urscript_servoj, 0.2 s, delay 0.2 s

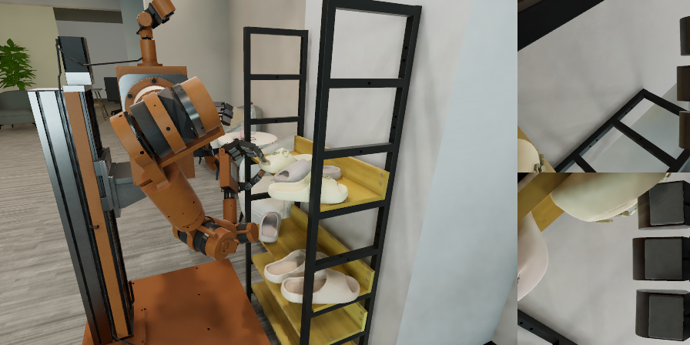R joints 113 -111 -118 -27 -29 -88 -77, 380 80 867, 92 -40 0, 7 18 -98, 31, tips -136 -54 129, -132 -94 129, -107 -118 124, -83 -142 112. L joints -127 -43 -3 84 -19 110 -141, 282 225 962, 85 -49 -16, 25 11 96, 76, tips -135 52 134, -168 138 127, -145 167 126, -117 190 115. Camera -31 -916 1230, 35 87 -34, 93 -37 0
servoj([1.9786, -1.9339, -2.0655, -0.4699, -0.4975, -1.5347, -1.3368]) # right
rq_move(187) # right
set_thumb([-0.136, -0.054, 0.129]) # right
set_index([-0.132, -0.094, 0.129]) # right
set_middle([-0.107, -0.118, 0.124]) # right
set_ring([-0.083, -0.142, 0.112]) # right
servoj([-2.2116, -0.7447, -0.0553, 1.4714, -0.3384, 1.9159, -2.4656]) # left
rq_move(95) # left
set_thumb([-0.135, 0.052, 0.134]) # left
set_index([-0.168, 0.138, 0.127]) # left
set_middle([-0.145, 0.167, 0.126]) # left
set_ring([-0.117, 0.190, 0.115]) # left

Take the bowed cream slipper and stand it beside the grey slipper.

servoj([1.9572, -1.9326, -2.0719, -0.4810, -0.5006, -1.5381, -1.3465]) # right
rq_move(109) # right
set_thumb([-0.135, -0.048, 0.135]) # right
set_index([-0.163, -0.118, 0.133]) # right
set_middle([-0.140, -0.147, 0.130]) # right
set_ring([-0.115, -0.172, 0.117]) # right
rq_move(96) # left
set_index([-0.168, 0.137, 0.127]) # left
set_middle([-0.144, 0.167, 0.126]) # left
set_ring([-0.116, 0.190, 0.115]) # left
